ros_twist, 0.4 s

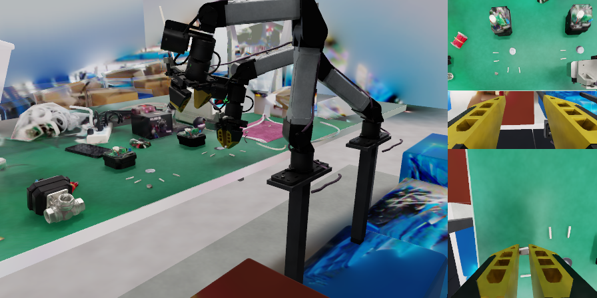R 276 236 48, 0 27 -96, 100 6 2, 13. L 233 434 209, 36 -1 -93, 1 -100 2, 57. Camera -520 1098 407, 65 -69 -30, -73 -68 0

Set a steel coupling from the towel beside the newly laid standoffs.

right_twist: {linear: {x: -0.002, y: 0.016, z: -0.028}, angular: {x: -0.01, y: 0.02, z: -0.05}}
right_gripper: {position: 0.008}
left_twist: {linear: {x: 0.000, y: 0.000, z: 0.000}, angular: {x: 0.00, y: 0.00, z: 0.00}}
left_gripper: {position: 0.057}
